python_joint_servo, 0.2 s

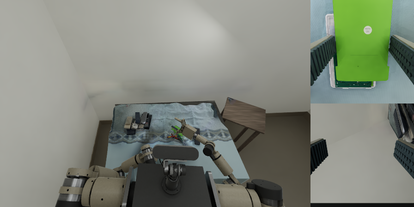R joints 137 -94 52 80 54 -25 -98, 531 -56 228, 58 82 -1, -33 22 -92, 75. L joints -111 -116 161 -100 10 119 -46, 320 106 32, 19 -8 -98, -38 -93 0, 62. Camera -123 67 1183, 66 2 -75, 5 -100 2
right.servo_j([2.395, -1.638, 0.904, 1.404, 0.943, -0.434, -1.719])
right.gripper.move(0.075)
left.servo_j([-1.929, -2.024, 2.816, -1.747, 0.175, 2.085, -0.794])
left.gripper.move(0.062)

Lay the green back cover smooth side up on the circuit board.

left.servo_j([-1.907, -2.001, 2.832, -1.790, 0.187, 2.100, -0.796])
left.gripper.move(0.058)
